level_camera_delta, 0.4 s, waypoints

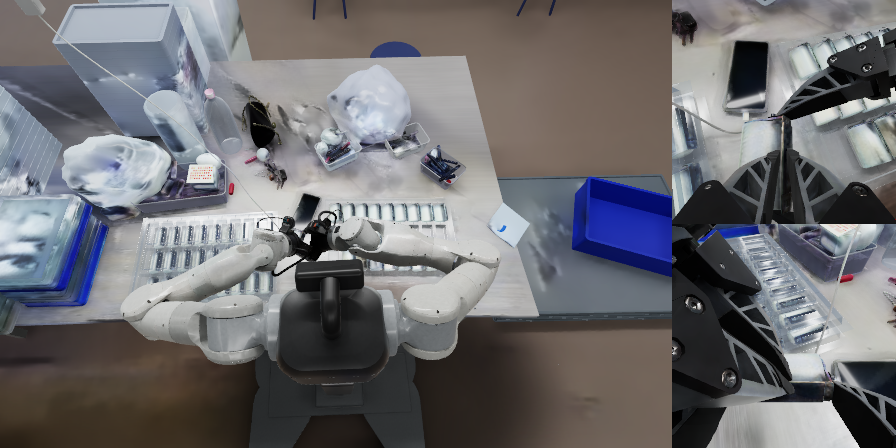R -125 1089 493, -73 64 23, 31 2 95, 72. L -137 1075 490, 25 84 49, 94 -9 -32, 6. Camera 1232, -1 89 46, 100 2 0

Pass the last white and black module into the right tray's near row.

R499499500500500500460 L499501500500500500515
